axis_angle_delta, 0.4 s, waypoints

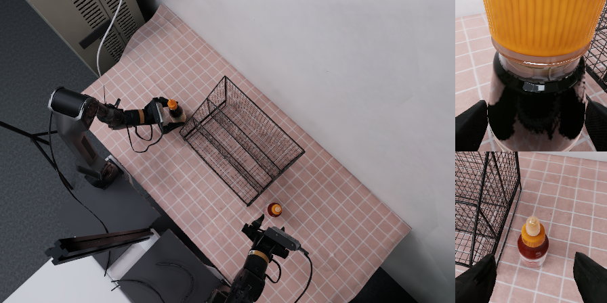R 274 -236 192, 69 15 -71, 21 -98 0, 64. L 337 281 57, 79 -40 -47, -45 -89 1, 80. Camera 195 -129 1066, 16 16 -97, 70 -71 0

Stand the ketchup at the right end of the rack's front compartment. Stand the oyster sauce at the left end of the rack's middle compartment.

right position: 3.2 0.7 -3.5; rotation: -0.74 0.17 0.65 0.4; gripper: 6.4
left position: -1.8 0.9 5.4; rotation: 0.12 0.37 0.92 22.9; gripper: 8.0
